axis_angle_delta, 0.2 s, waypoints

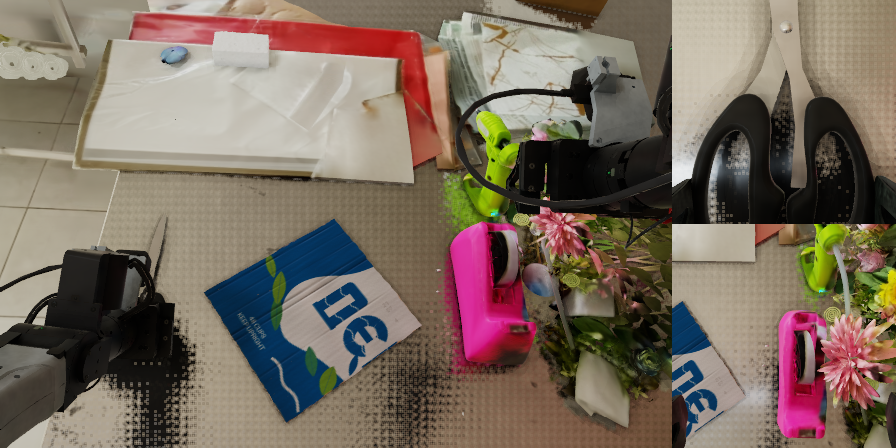R 324 -283 309, 53 2 -85, 1 -100 -2, 98. L 269 211 28, 49 1 -87, -1 -100 -2, 85. Camera 10 -3 714, 53 -9 -84, -1 -100 9

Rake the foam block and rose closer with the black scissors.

right position: 3.3 1.0 0.0; rotation: 0.41 -0.74 0.54 5.4
left position: 3.4 -0.1 5.2; rotation: 0.07 -0.99 -0.08 5.9; gripper: 4.3
